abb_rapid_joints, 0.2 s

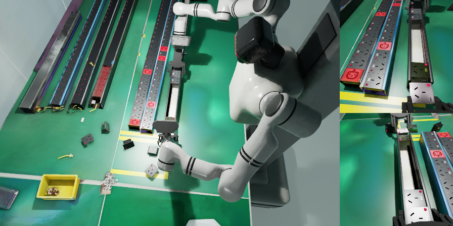R joints 28 90 -86 -43 -101 -90 71, 322 -262 70, 0 57 -82, 100 -1 0, 61. L joints -23 -102 102 72 105 73 259, 322 102 57, 6 -62 -78, -100 -7 -2, 48. Camera 262 546 1014, 6 -51 -86, -99 -11 0
T_ROB_R: MoveAbsJ [28.3,89.5,-86.0,-42.5,-101.3,-89.7,70.7], vmax, fine, tool0;
T_ROB_R: g_MoveTo 61.0;
T_ROB_L: MoveAbsJ [-23.0,-101.6,101.5,71.6,104.8,72.8,259.5], vmax, fine, tool0;
T_ROB_L: g_MoveTo 48.4;

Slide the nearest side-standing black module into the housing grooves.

T_ROB_R: g_MoveTo 20.5;
T_ROB_L: MoveAbsJ [-23.0,-102.2,101.8,71.4,105.1,72.4,259.3], vmax, fine, tool0;
T_ROB_L: g_MoveTo 4.7;
